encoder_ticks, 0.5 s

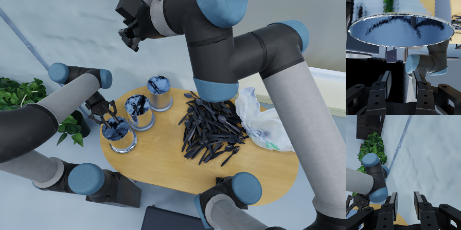R joints -152 -110 88 -121 -69 -42, 298 104 670, 49 67 -56, 87 -32 37, 24. L joints -184 -88 119 -59 -135 -21, 241 256 226, -67 -66 -33, 71 -71 -1, 30. Camera -109 -30 975, 48 2 -88, 5 -100 1
319,793,3044,676,1262,1574,24,-41,1046,3400,1381,516,1812,30

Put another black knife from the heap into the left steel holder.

319,793,3044,676,1262,1574,24,-11,1048,3312,1477,542,1831,30
